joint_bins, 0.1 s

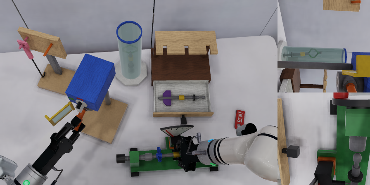R joints 21 100 63 105 47 -75 -44, 292 -89 81, 19 38 -91, -98 1 -20, 16. L joints -15 -83 -10 -62 -54 -72 84, 362 165 203, 74 -67 3, 5 9 99, 32. Camera 133 33 914, 39 -4 -92, -9 -100 0

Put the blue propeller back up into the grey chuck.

128 125 129 130 128 124 129 3 128 128 128 128 128 128 128 101
